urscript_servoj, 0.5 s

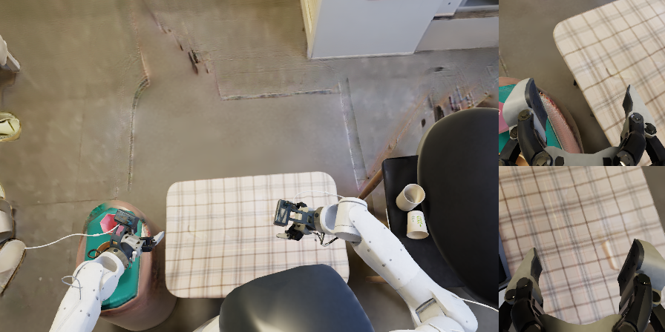R joints -72 -48 52 -102 -48 -36 48, 401 -71 182, 23 68 -69, 96 -29 3, 89. L joints 96 -38 -62 -80 42 -22 2, 426 337 127, 72 -47 -51, -47 -87 14, 93. Camera 58 41 1375, 41 -2 -91, -7 -100 -1
servoj([-1.2572, -0.8313, 0.9039, -1.7778, -0.8315, -0.6368, 0.8299]) # right
rq_move(75) # right
servoj([1.6745, -0.6714, -1.0844, -1.3988, 0.7417, -0.3804, 0.0283]) # left
rq_move(68) # left

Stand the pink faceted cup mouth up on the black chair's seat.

rq_move(76) # right
servoj([1.6792, -0.6573, -1.1129, -1.3139, 0.7084, -0.3305, -0.0053]) # left
rq_move(65) # left
